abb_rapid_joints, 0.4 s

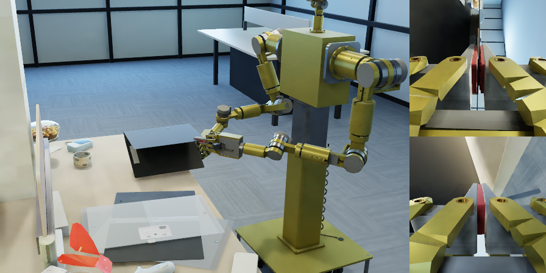R joints -104 108 -96 101 58 -41 -159, 530 -120 35, 72 67 -18, -27 3 -96, 0. L joints -89 -93 139 -93 -28 5 -60, 540 -48 153, 63 -78 0, 1 1 100, 2. Torso joints 202. Base. Camera 1287 1732 872, -38 -86 -34, -92 40 0
T_ROB_R: MoveAbsJ [-104.0,107.9,-96.4,100.8,57.7,-40.8,-158.9], vmax, fine, tool0;
T_ROB_R: g_MoveTo 0.0;
T_ROB_L: MoveAbsJ [-89.1,-93.1,139.0,-92.6,-28.1,4.8,-59.8], vmax, fine, tool0;
T_ROB_L: g_MoveTo 1.8;
Set_torso [202.2];
Set_base [0.0,0.0,0.0];

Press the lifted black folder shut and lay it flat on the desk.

T_ROB_R: MoveAbsJ [-103.5,103.7,-101.1,94.5,65.0,-33.2,-163.7], vmax, fine, tool0;
T_ROB_L: MoveAbsJ [-94.7,-88.4,148.4,-77.5,-33.5,-13.0,-63.0], vmax, fine, tool0;
T_ROB_L: g_MoveTo 0.0;
